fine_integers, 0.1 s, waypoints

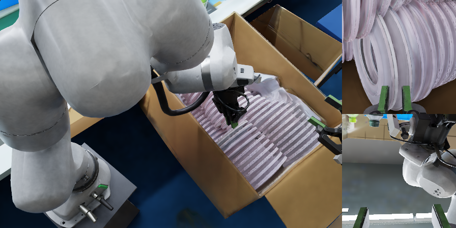R 504 -124 257, 9 100 0, -99 9 -14, 71. L 430 46 57, -12 -48 -87, -21 -84 49, 19. Camera 35 -7 863, 33 26 -91, 62 -78 0
50387,-12351,25671,-12113,11530,10425,7134,42951,4629,5693,26083,-3237,-890,1856

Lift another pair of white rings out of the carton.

50434,-12344,25660,-12120,11432,10403,7167,42892,4375,5639,26116,-3234,-924,1885
